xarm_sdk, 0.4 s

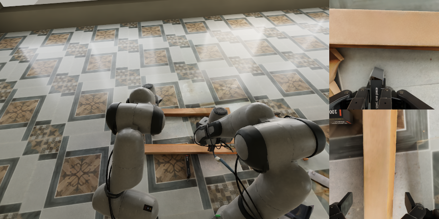R 415 -168 71, 0 1 -100, 100 5 0, 89. L 625 211 34, -1 -2 -100, 6 -100 2, 18. Camera -127 70 1091, 63 4 -77, 4 -100 -2
right.set_servo_cartesian([414.8, -168.4, 71.5, -179.8, -0.5, 92.7])
right.set_gripper_position(848)
left.set_servo_cartesian([625.3, 211.4, 34.2, 178.9, 0.8, 3.4])
left.set_gripper_position(173)

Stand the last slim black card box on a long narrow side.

right.set_servo_cartesian([415.0, -169.5, 68.0, -179.9, 0.0, 93.4])
right.set_gripper_position(849)
left.set_servo_cartesian([628.1, 215.4, 34.0, 180.1, -0.1, 2.9])
left.set_gripper_position(158)
